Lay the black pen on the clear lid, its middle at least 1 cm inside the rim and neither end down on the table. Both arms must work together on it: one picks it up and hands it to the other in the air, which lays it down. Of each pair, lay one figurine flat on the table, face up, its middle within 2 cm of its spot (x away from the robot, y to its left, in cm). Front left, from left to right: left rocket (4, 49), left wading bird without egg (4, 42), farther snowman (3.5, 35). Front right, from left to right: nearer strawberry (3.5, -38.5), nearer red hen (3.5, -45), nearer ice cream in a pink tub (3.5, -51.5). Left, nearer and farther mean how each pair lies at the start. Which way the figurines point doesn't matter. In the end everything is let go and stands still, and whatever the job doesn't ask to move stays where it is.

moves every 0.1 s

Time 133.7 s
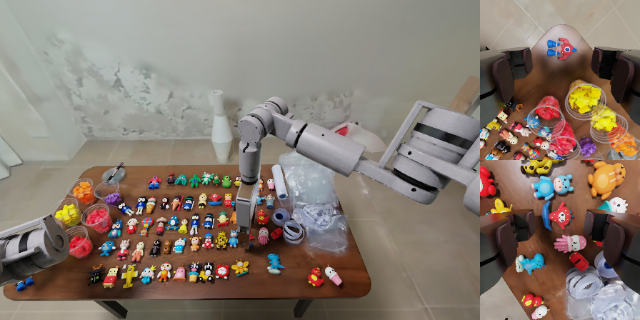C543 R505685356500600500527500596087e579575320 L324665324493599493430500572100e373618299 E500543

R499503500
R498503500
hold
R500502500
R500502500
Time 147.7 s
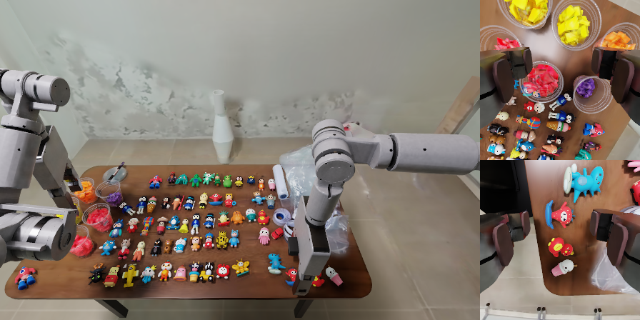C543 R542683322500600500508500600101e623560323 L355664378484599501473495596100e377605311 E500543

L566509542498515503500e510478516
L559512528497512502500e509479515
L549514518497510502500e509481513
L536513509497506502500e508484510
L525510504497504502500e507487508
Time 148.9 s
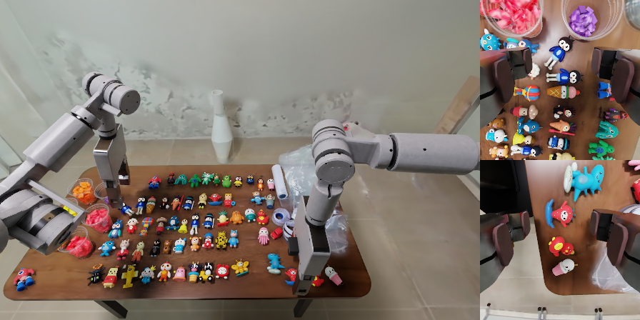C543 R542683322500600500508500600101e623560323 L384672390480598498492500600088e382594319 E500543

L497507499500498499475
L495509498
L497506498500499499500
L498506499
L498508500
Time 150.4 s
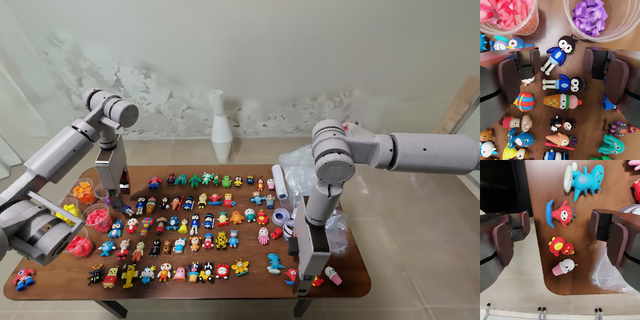C543 R542683322500600500508500600101e623560323 L382683390482598498490500599075e380599316 E500543

L499505500
L499504499
L499504499
L499504500
L499503500
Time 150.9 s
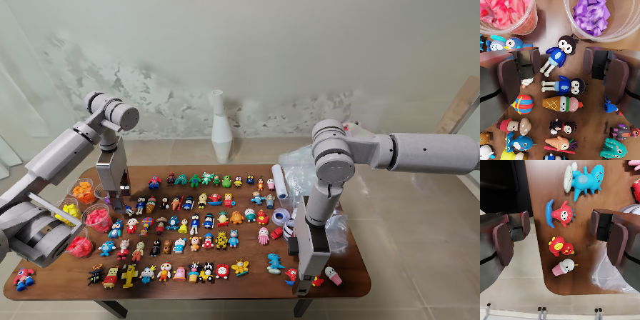C543 R542683322500600500508500600101e623560323 L382685390482598498490500599075e380600316 E500543

L499503500
L499503500
L499503499
L499503499
L499502500
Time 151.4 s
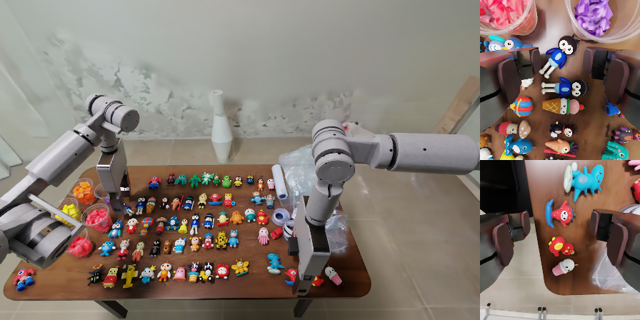C543 R542683322500600500508500600101e623560323 L381687390482598498490500599075e380601315 E500543

L499502500
L499503500
L499503500
L500502499
L500502499
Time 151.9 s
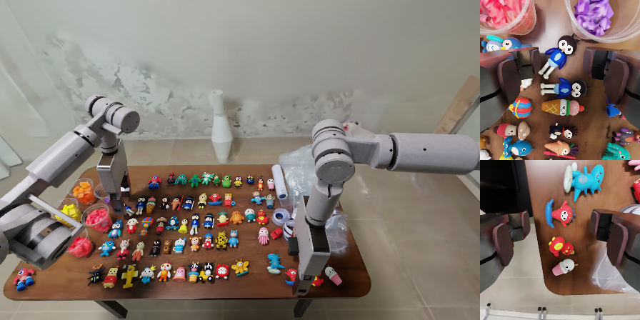C543 R542683322500600500508500600101e623560323 L381688390482598498490500599075e380601315 E500543

L499503500
L499502500
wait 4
L500501500
L499502500
L499502500
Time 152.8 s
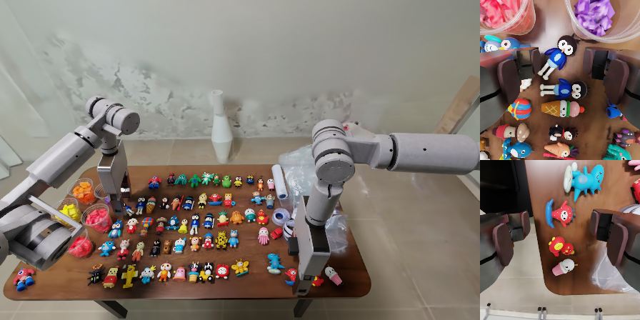C543 R542683322500600500508500600101e623560323 L381689390482598498490500599075e380602315 E500543

L499502500
L500503500
L500503500
L499502499
L499502500
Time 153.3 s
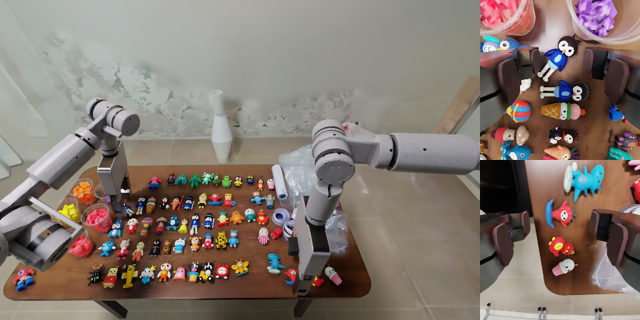C543 R542683322500600500508500600101e623560323 L381690390482598498490500599075e379602315 E500543

L499503500
L500502500
L500502500
L500503500
L499503500500500501500
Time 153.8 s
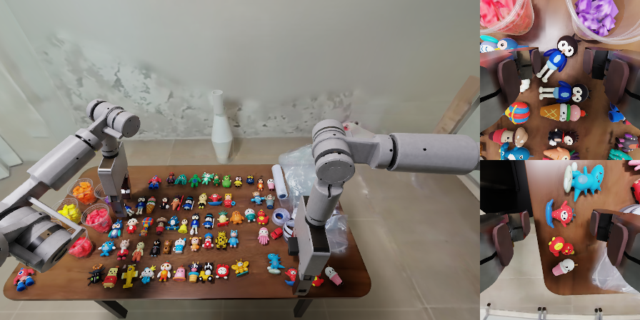C543 R542683322500600500508500600101e623560323 L380691390482598498490500599075e379603314 E500543

L499502500
L500502500
L500502499
L500502499
L500503500
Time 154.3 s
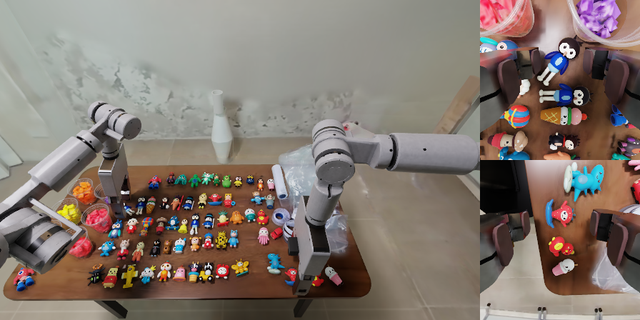C543 R542683322500600500508500600101e623560323 L380692390481598498490500599075e379603314 E500543

L499503500
L499502500
L499502500
L500502500
L500502500
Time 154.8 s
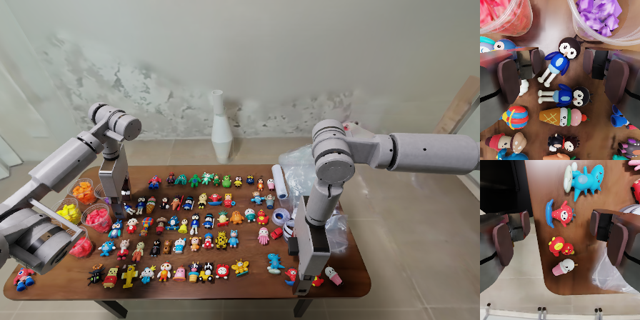C543 R542683322500600500508500600101e623560323 L380693390481598498490500599075e379603314 E500543

L500503500
L500502500
L500501500
L500502500
hold
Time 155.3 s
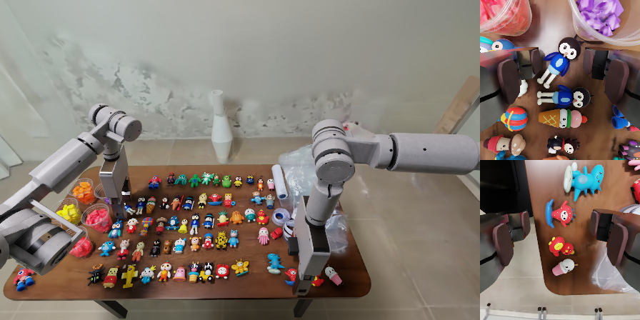C543 R542683322500600500508500600101e623560323 L380694390481598498490500599075e379604314 E500543

L500501500
L500501500
L500502500
hold
L500501500
hold
hold
L500499500
L500498500
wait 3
L500500500500500500480
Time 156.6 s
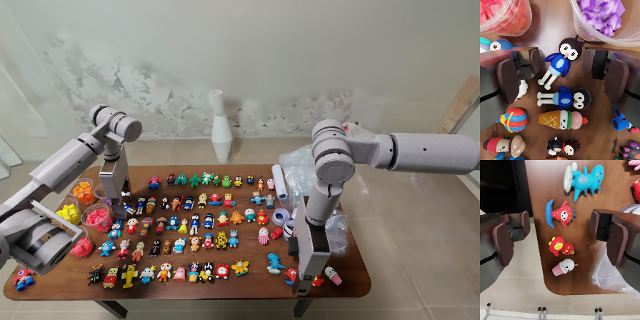C543 R542683322500600500508500600101e623560323 L379695390481598498490500599064e379604314 E500543

L499499501500500500480
hold
hold
hold
hold
L501500502500503500500
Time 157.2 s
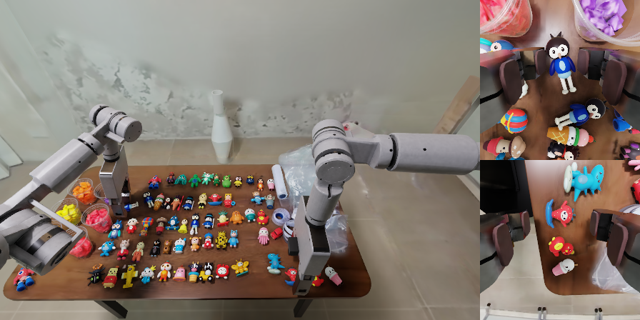C543 R542683322500600500508500600101e623560323 L379695390481598498491500600056e379604314 E500543

L502500503500505500500
L502500503500504500500
L502500503500504500500
L501500503500504500500
L501500503500504500500
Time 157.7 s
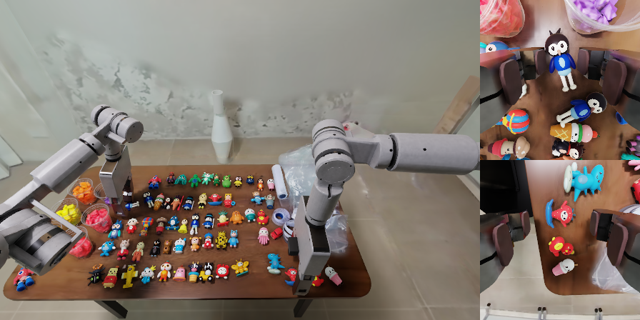C543 R542683322500600500508500600101e623560323 L381695391481598499499500600056e379603314 E500543

L501500503500503500500
L501500503500503500500
L501500502500503500500
L501500502500503500500
L501500502
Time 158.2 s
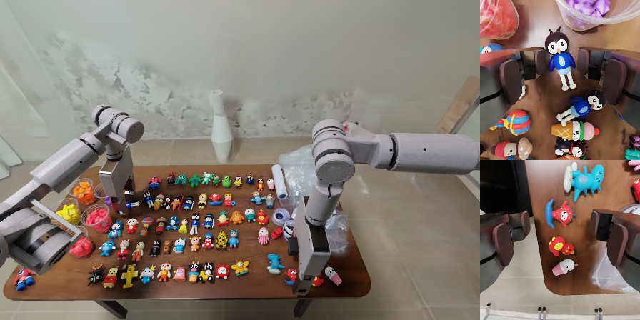C543 R542683322500600500508500600101e623560323 L381695393481598500504500600056e379603314 E500543

L501500502500502500500
hold
L501500502500502500500
L501500502500503500500
L501499502500503500500
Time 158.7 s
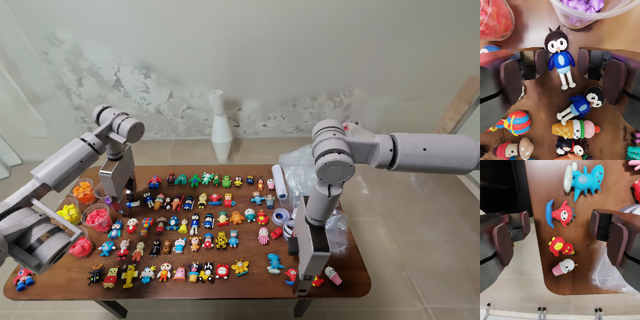C543 R542683322500600500508500600101e623560323 L382695393481598501509501600056e379603314 E500543

L501500502500503500500
L500500502
L500500502500502500500
hold
hold
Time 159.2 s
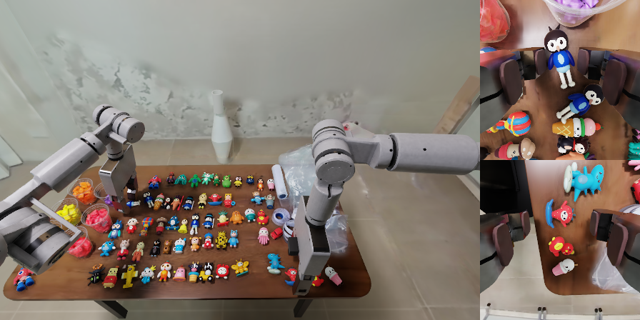C543 R542683322500600500508500600101e623560323 L382695394481598502513500599056e379602315 E500543

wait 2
L498500499500498500500
L497500499500497500500
L497500500500497500500
L498500500
L498500500500498500500
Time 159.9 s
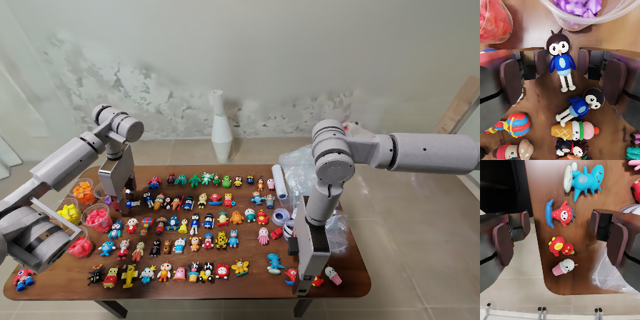C543 R542683322500600500508500600101e623560323 L381695394481598501509501600056e379602315 E500543

L497500499501497500500
L497500499501497500500
L498500500
L498500500500498500500
hold
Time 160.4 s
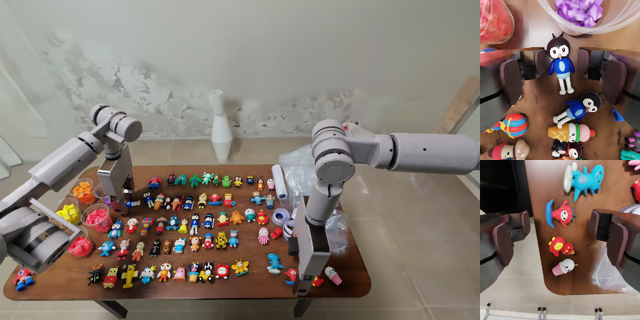C543 R542683322500600500508500600101e623560323 L380695394481598501505500600056e378602314 E500543

L499500500500498500500
L498500499500497500500
L497500500
L497500500500498500500
L498500499500497500500
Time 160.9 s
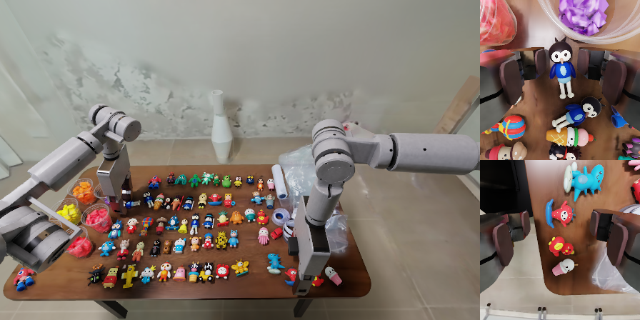C543 R542683322500600500508500600101e623560323 L378695393481598500500500600056e378602315 E500543

hold
hold
hold
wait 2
L500500501500500500482
L500500500500500500482
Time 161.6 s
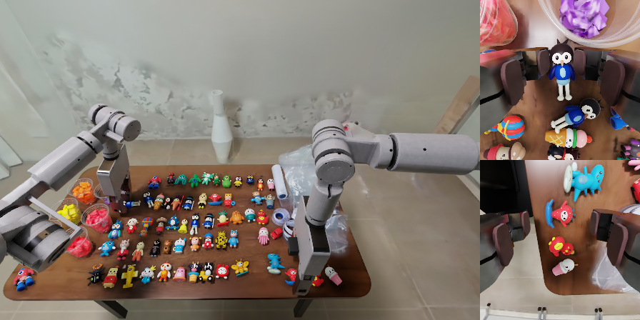C543 R542683322500600500508500600101e623560323 L378695394481598500499500600039e379602315 E500543

hold
hold
hold
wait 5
L501495500
L501490500
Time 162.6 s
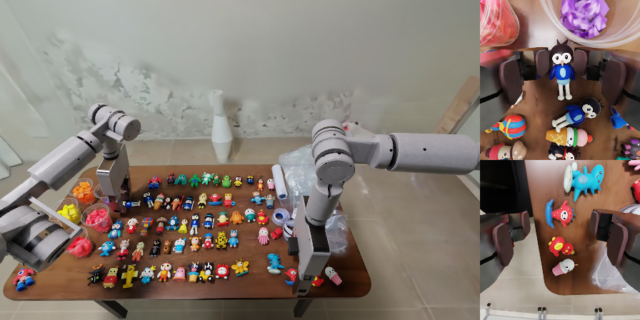C543 R542683322500600500508500600101e623560323 L378694393481598500499500600038e379601315 E500543

L504476501
L508462501
L509457502
L508457501
L509457502
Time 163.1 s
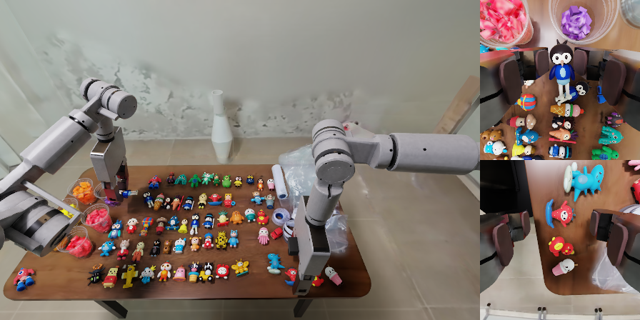C543 R542683322500600500508500600101e623560323 L381674393481598499499500600038e380594319 E500543

L509456502
L505475502
L502494502
hold
hold
L498500501e498499500
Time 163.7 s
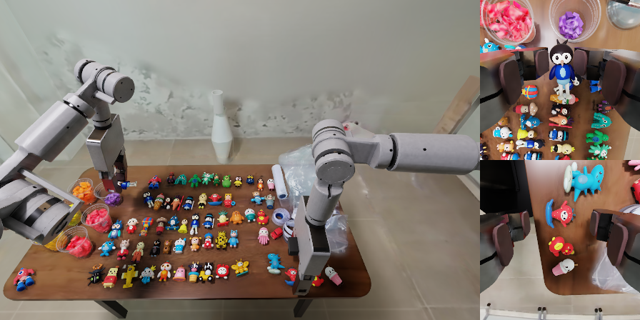C543 R542683322500600500508500600101e623560323 L383665394481598500499499600038e381588321 E500543

L494499503500504500500e493498499
L487497505501508500500e485498498
L481496507501511500500e476497496
L476494508501514500500e470495494
L471494506501517500500e464495491
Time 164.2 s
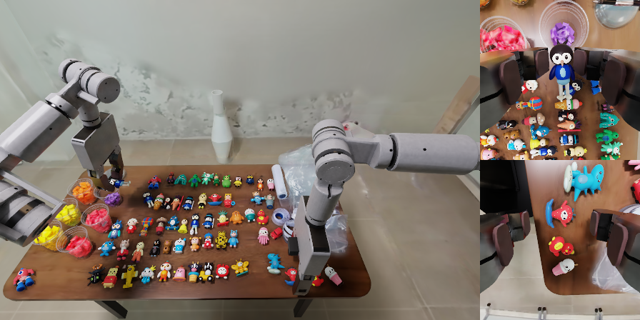C543 R542683322500600500508500600101e623560323 L375664397482598505520498598038e370587319 E500543

L466494504501520501500e459494488
L465494499500522502500e456491485
L464494494500524502500e453488481
L464496489499525502500e451486477
L465498481497526503500e453482475
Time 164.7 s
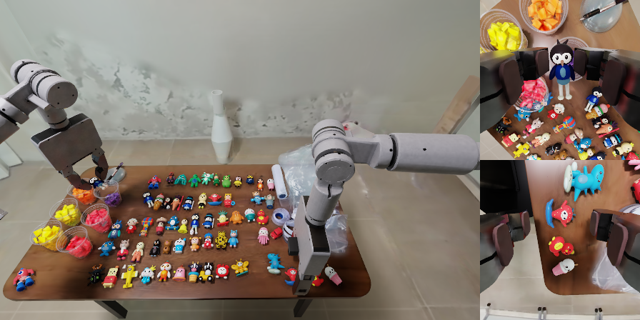C543 R542683322500600500508500600101e623560323 L359661394484598512562500578038e347580309 E500543

L467499474496528503500e454480472
L469502466495528502500e455478468
L472504459493527502500e459476466
L475505453492527502500e463475465
L478507447492525500500e465474462
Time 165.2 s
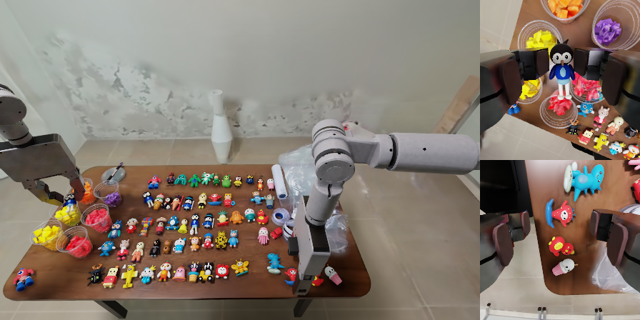C543 R542683322500600500508500600101e623560323 L346663374488599508594509534038e325568292 E500543

L482508443492524499500e469474461
L486507440491522498500e474474463
L489506440491519498500e479474465
L493505444492517497500e483476467
L496503448493515496500e486478470
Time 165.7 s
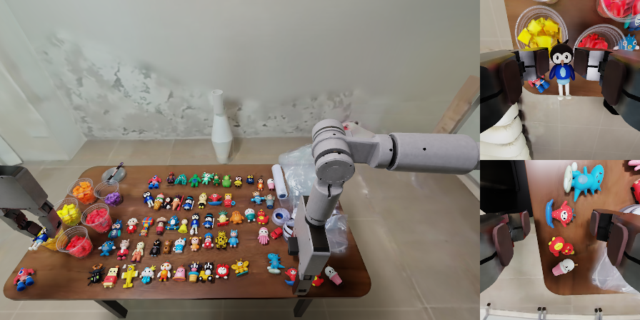C543 R542683322500600500508500600101e623560323 L342667343494600496600505495038e313556274 E500543

L498502454495512496500e489481473
L499502463496509497500e492485479
L500501472496507498500e496490487
L500500484498504499500e498494493
L500500495e499498497
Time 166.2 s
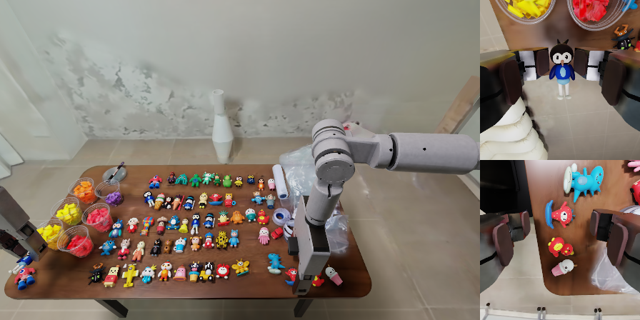C543 R542683322500600500508500600101e623560323 L342667328498600491598500481038e310550265 E500543

hold
hold
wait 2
L499519501500504500500e501506503
L499553501500511500500e501515508
L501558496499512500500e502517508
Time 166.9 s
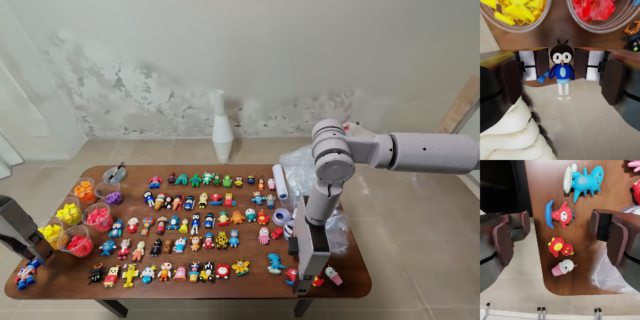C543 R542683322500600500508500600101e623560323 L341680329497600492596501471038e310552266 E500543

L501529493499506500500e501509504
L500507497
hold
hold
hold
L500505498
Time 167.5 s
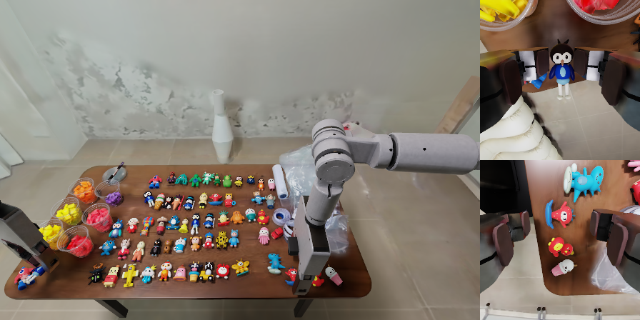C543 R542683322500600500508500600101e623560323 L342685328497600491595500468038e310555267 E500543

L500511495
L500509496
L499510497e500515499
L500513499e500519499
L501510500
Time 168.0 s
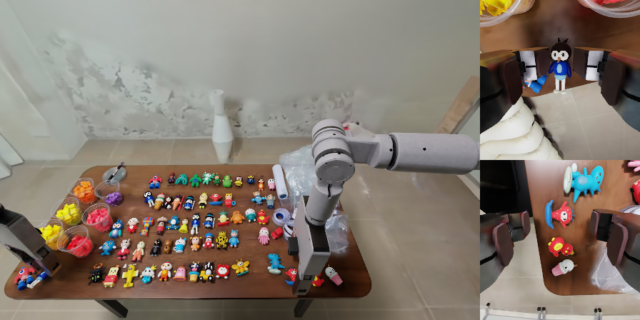C543 R542683322500600500508500600101e623560323 L341691326496600491595501468038e310559266 E500543

L501508498
L500507500
L500505500e501512500
L500503500e500512499
L501503499499500500511
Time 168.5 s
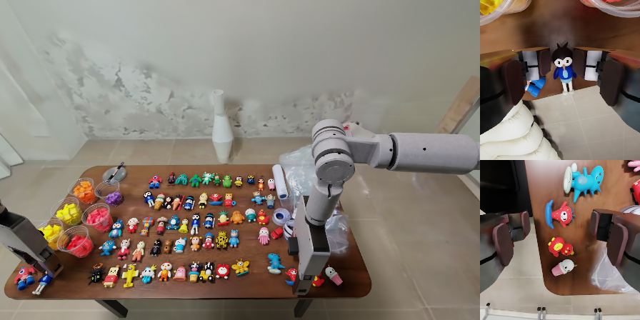C543 R542683322500600500508500600101e623560323 L341693326496600491595501468042e310562265 E500543

L500501499499500500511
L501500500500500500516
L500500500500500500512
hold
L500499500
